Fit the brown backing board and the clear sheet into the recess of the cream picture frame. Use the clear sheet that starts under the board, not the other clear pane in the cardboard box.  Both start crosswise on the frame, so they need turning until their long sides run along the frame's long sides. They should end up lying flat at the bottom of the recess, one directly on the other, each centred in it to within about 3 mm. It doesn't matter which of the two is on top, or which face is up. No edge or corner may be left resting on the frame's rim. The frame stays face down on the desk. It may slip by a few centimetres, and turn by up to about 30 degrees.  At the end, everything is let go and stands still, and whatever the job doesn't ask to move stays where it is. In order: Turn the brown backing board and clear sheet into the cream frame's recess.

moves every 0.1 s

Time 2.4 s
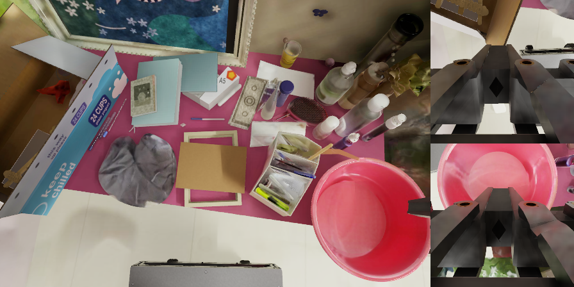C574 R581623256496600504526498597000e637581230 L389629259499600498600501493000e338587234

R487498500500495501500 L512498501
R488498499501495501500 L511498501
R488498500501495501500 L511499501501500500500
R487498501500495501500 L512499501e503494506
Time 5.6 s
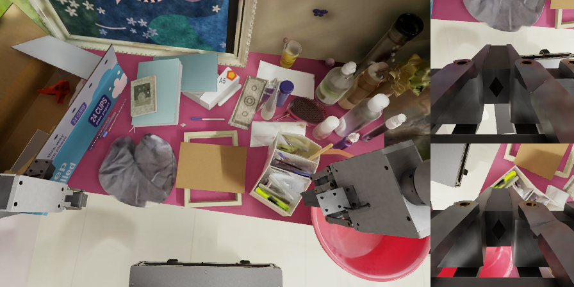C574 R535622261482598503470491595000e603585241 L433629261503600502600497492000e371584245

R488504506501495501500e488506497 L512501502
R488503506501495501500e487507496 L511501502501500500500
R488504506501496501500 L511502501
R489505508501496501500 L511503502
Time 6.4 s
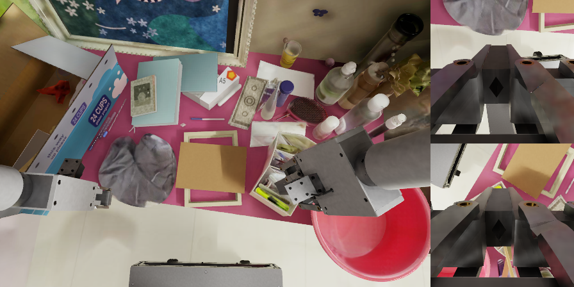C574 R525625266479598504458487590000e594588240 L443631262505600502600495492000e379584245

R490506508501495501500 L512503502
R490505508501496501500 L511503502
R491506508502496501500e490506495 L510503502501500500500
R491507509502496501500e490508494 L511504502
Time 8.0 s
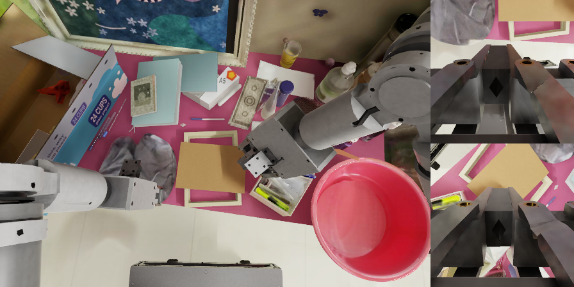C574 R509636280472596504436478574000e583591237 L464638264508600505599493491000e393584243

R494510511501495501500 L510507502
R495508510502496501500 L509506502
R496509511502496501500 L508507502
R496511511502496501500e493503496 L508509502501500500500
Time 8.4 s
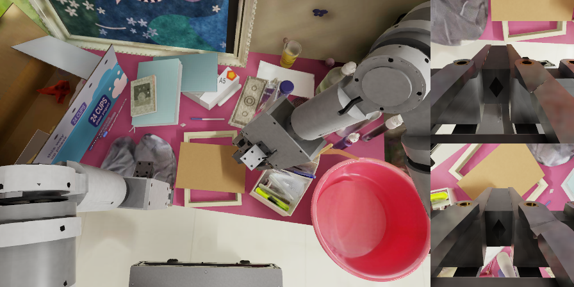C574 R507639284470595504432476569000e582591237 L468641264508600505599492491000e396585242

R496511511502496501500e492504495 L509510502
R496510510502496501500 L508510502
R497511511502496500500 L508509502
R496511512502496500500 L508509502500500500500e501497502
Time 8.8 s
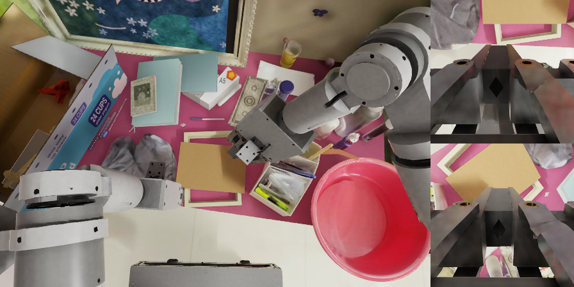C574 R504643287469595504428473564000e580592236 L473645264509599506599492491000e398585241

R496511511502496501500 L508510502e501496502
R497509510502496501500 L506509502
R498511510502496501500e494503496 L506510502501500500500
R498512510502496501500e493503495 L506511502
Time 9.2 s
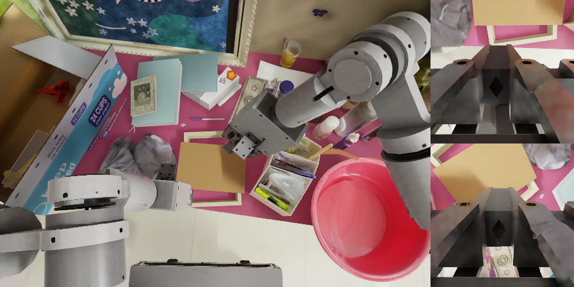C574 R502647291467594504424471558000e578592236 L477649265509599507599491490000e400584241

R498512510502496501500 L506511503
R498512511502496501500 L505512502
R498512511502496501500 L505512501501500500500e499498501
R499512510502496500500 L505512501e499498502
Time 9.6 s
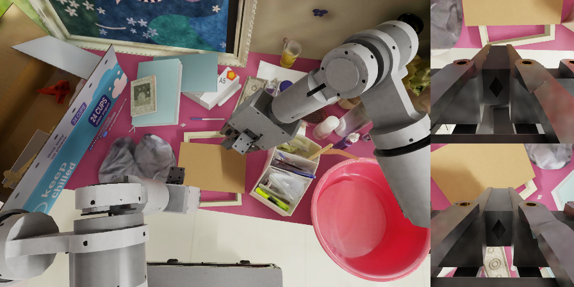C574 R501652295465594504421469553000e577592235 L480654264510599507599491489000e401585240

R499512510502496500500 L505512502
R498511510502496501500 L505511502
R499512509502496501500e495503496 L504511502500500499500
R500513509503496501500e494503496 L503512502
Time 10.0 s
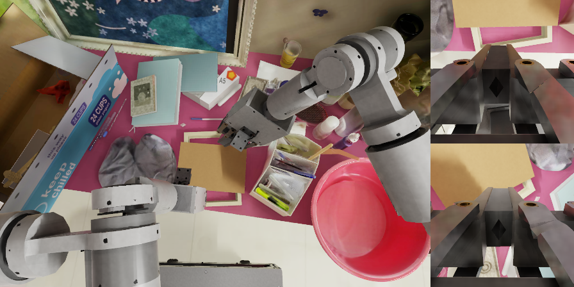C574 R499656298464593504418466546000e575591235 L483658265511599508599490489000e402586239

R500514509503496501500 L502514501
R500514509502496501500 L502514501e499498501
R500514509502496501500 L502514502501500500500e499497502
R500514509502496500500 L502513502
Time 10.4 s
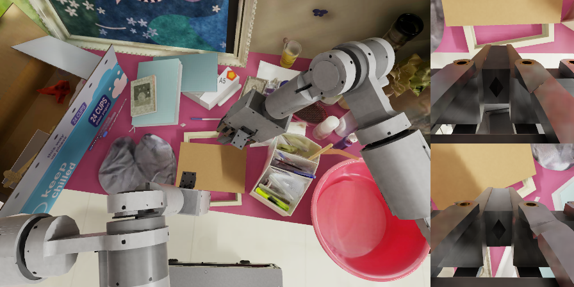C574 R499662300462592504416464540000e574592235 L485663264512599508599489488000e403586238

R500513509502496500500 L502513502
R500512508502496501500 L502512502
R501512507503497501500 L501512501
R501513506503497501500 L500512502
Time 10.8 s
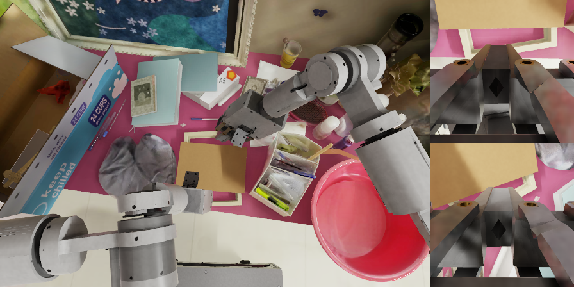C574 R497666303460592505414461534000e572591235 L486668265512599508599489489000e403587237

R502512506502497500500e495500498 L499512501501500500500
R502511505502497500500e494499498 L499510501e496498503
R501510505502497500500 L499510501e497496504
R502510505501498500500 L498509503
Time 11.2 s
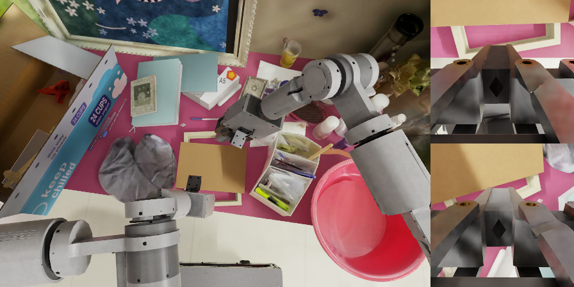C574 R498671304460592504413461529000e571591235 L487672264512599509599489488000e403588237

R502509505501498500500 L498508503
R502507505502498501500 L498507502
R502507504 L499506502
R503507504501499500500 L499506502
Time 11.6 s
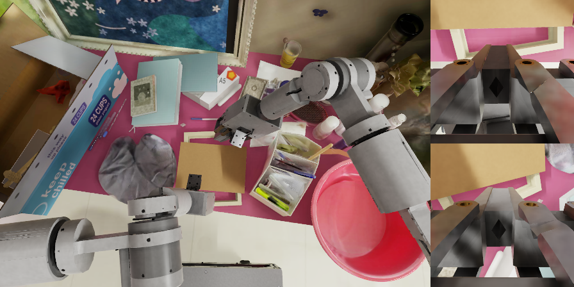C574 R497673305459591505413459527000e570590235 L487674265512599509599489489000e404588237

R503506504501498500500 L498505502501499500500e497497503
R503506503 L498505502e496496504
R502504504502499500500 L498504502
R502505503 L498504503
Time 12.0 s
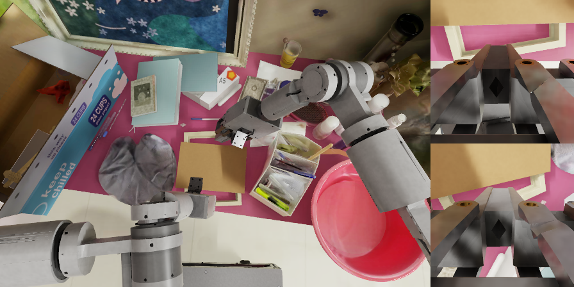C574 R497675305459591504412459525000e570589235 L487677264513599510599489488000e404588237

R503505503 L498504502
R503504504501499500500 L498504502
R503504503 L498503502
R503504502 L498502502
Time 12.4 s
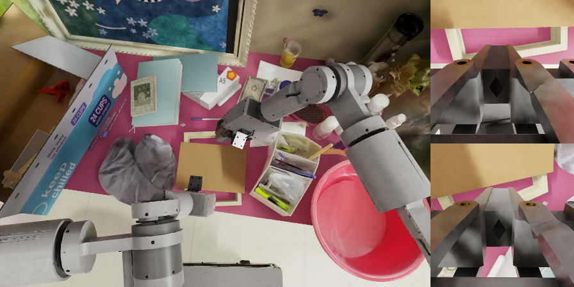C574 R497677305458591505412458523000e570589235 L487677265513599510599489489000e404587237

R503503503502498500500 L498503502e496496505
R503504503503496500500 L498503502500500500500e496495505
R503504503502496500500 L498502502
R503504503502496500500 L497503503501500500500
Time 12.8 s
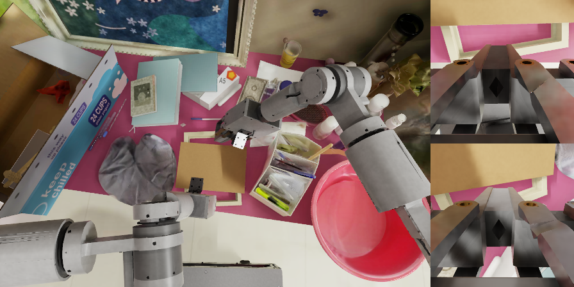C574 R497678305457590504411457517000e569589235 L488679264513599510599488488000e404587238

R503503503503496501500 L497503503
R503503503503496501500 L497503503
R503504503502496501500 L497503502
R503504503502496500500 L498503502501500499500
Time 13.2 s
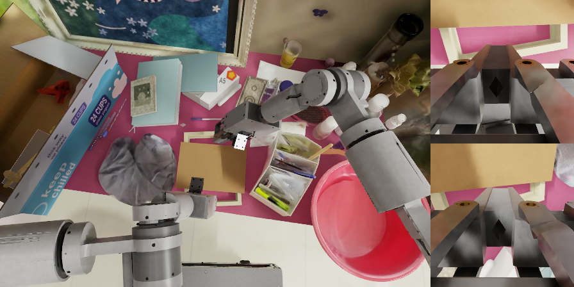C574 R496679305455589504411455510000e569589235 L488679264514598511598487487000e403587238

R503503503502498500500 L498503502
R503502503 L497502502e499495504
R503502503 L497501502e500494504
R503502503 L497500504
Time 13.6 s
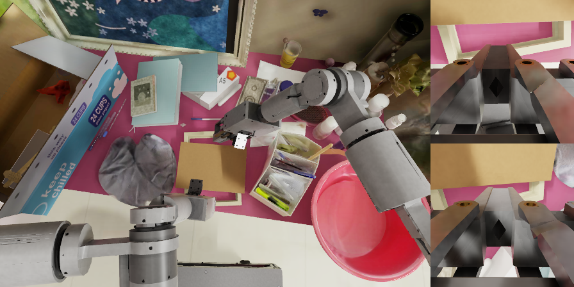C574 R496679306455589504411455508000e569589235 L488680263514598511598487487000e402587238

R503502502 L497501503
R504501502 L497501502
R504501502 L498501502
R503501503 L498501503
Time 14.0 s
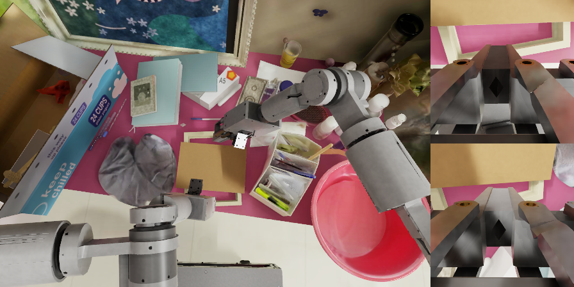C574 R496678306455589505411455508000e570589235 L488680264515598511598487487000e402587238

R503502503 L498500502
R503502503 L497500502
R503502502 L496501503
R503501502 L497501502
R504501502 L498501502
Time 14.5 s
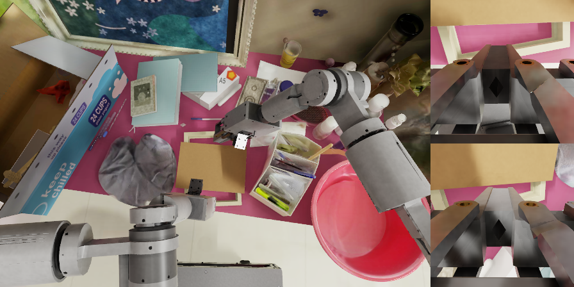C574 R496679306455589504411455509000e570589235 L488680264515598511598487487000e402587238

R504502503 L497501503
R504502503 L497501502
R503501502 L497501502
R503502502 L498501503
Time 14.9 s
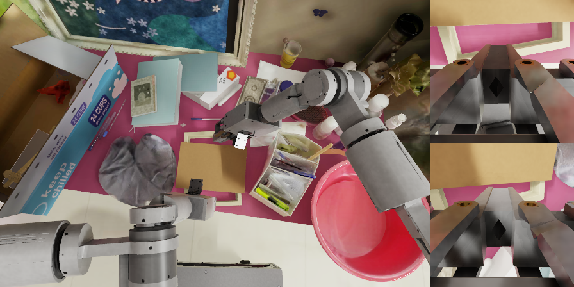C574 R496679306455589504411455508000e570589235 L488680264515598511598487487000e402587238

R503502502 L498501503
R504501503 L497500502
R504502503 L497500502
R503502503 L497501502
